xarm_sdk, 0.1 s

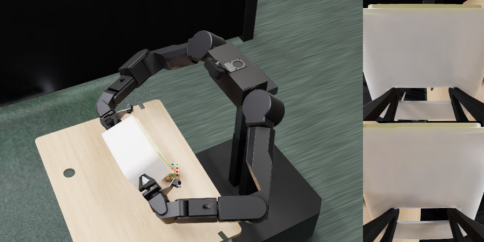R 566 -124 153, 3 100 0, 39 -2 92, 70. L 570 129 153, -2 -100 0, -38 1 -92, 70. Base. Camera 1049 1300 1799, -33 -61 -73, -88 47 0
right.set_servo_cartesian([565.6, -124.1, 152.8, 89.8, -22.8, 178.3])
right.set_gripper_position(593)
left.set_servo_cartesian([569.6, 128.8, 153.1, -90.1, -22.5, 178.7])
left.set_gripper_position(594)
base.move(0.0, 0.0, 0.0)

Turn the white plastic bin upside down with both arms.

right.set_servo_cartesian([567.6, -125.9, 152.7, 90.4, -35.7, 177.9])
right.set_gripper_position(610)
left.set_servo_cartesian([571.6, 128.8, 152.6, -89.0, -35.5, 178.2])
left.set_gripper_position(605)
base.move(-0.1, -0.1, 0.0)
